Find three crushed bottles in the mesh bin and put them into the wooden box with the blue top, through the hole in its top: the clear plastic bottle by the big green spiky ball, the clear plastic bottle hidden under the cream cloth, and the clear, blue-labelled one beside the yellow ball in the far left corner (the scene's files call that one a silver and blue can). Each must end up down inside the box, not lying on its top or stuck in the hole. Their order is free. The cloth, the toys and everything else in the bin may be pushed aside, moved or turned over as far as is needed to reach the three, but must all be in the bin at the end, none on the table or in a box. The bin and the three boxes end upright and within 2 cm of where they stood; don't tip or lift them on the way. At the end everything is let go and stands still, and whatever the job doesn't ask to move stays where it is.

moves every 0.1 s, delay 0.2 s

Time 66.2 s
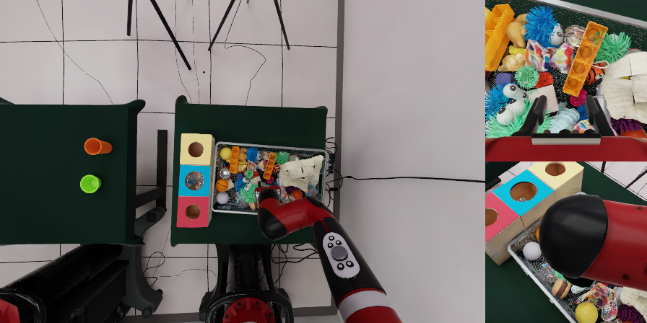C588 R535725231504592540401509488042e534562184

hold
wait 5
R490502496499497499500e490500502
R464507485495489496500e467501506
R433512469489479493500e437502508
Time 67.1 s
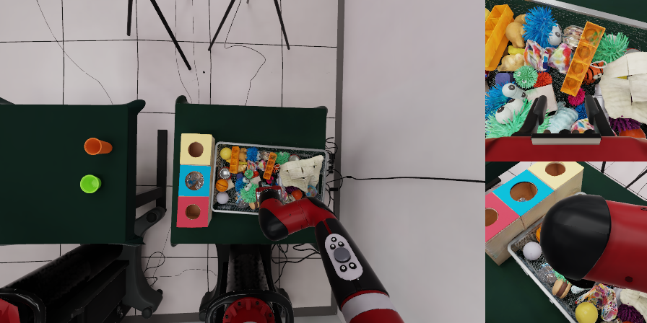C588 R536725231504592540401509487042e533562183

R411514457486471491500e415503507
R412515446485472490500e408503501
R425511448487474491500e417503494
R448506464492481494500e441502493
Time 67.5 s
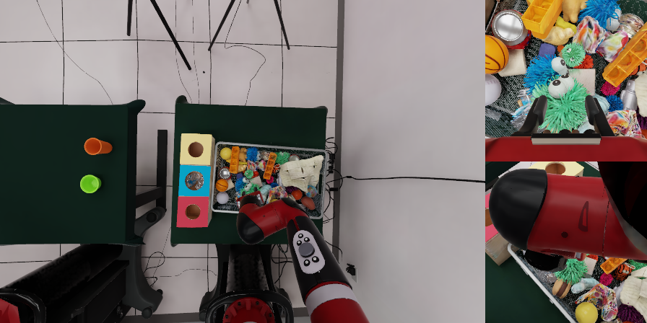C588 R514729218505596527410516459042e514562185

R476504482497492497500e470501496
R491502494499497499500
R496501499
R497500501
